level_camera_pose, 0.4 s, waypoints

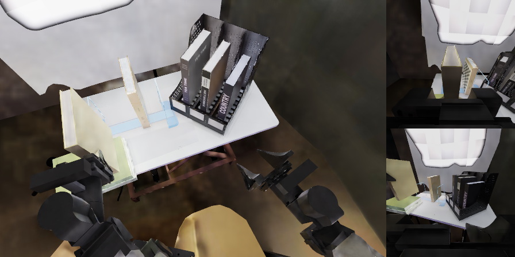R 165 579 184, -57 8 82, 82 0 57, 74. L -252 506 171, -32 16 93, 94 -5 33, 24. Camera 744, 0 90 44, 100 0 0
R541645296443508582582500557074 L437626293468516593594495533024

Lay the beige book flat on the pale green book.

R541645296443508582582500558074 L429625288472527592576448539000
